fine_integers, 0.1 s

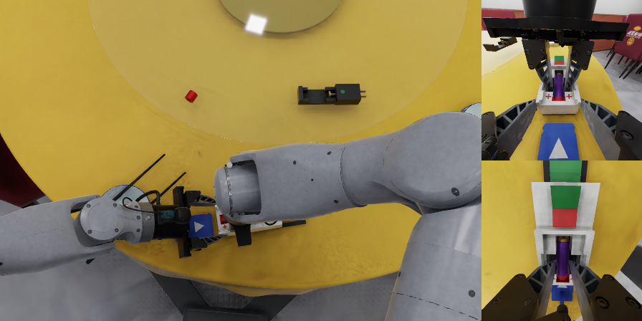R 301 -20 37, -2 10 -99, -97 -24 0, 20. L 293 10 30, 20 -85 -49, -97 -23 0, 64. Camera 130 -48 940, 31 3 -95, 8 -100 0
30108,-2031,3745,-24178,18970,1252,1951,29318,1029,3025,17863,-14045,10459,6414

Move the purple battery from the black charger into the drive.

30025,-2056,3710,-24195,18973,1277,3249,29389,1023,3029,17861,-14037,10473,7381
